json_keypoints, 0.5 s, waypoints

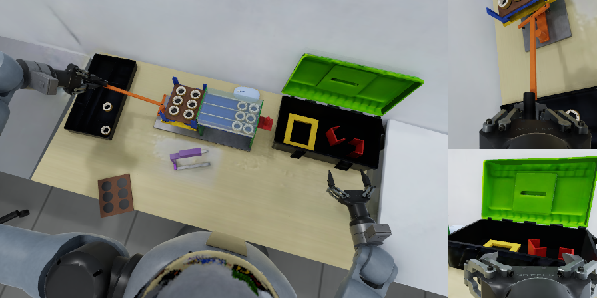R 419 -331 117, 93 27 -26, 28 -96 0, 103. L 486 542 189, 51 -25 -82, -82 15 -55, 20. Camera 124 8 948, 30 8 -95, 25 -97 0
{"right": {"points": [307.3, -362.6, 147.9, 401.6, -271.4, 116.7, 435.7, -389.8, 116.6]}, "left": {"points": [424.7, 572.5, 287.3, 469.7, 545.2, 177.7, 502.4, 539.4, 199.8]}}

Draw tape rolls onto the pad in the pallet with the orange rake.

{"left": {"points": [424.5, 565.1, 231.7, 477.0, 536.0, 127.3, 493.4, 533.0, 138.3]}}
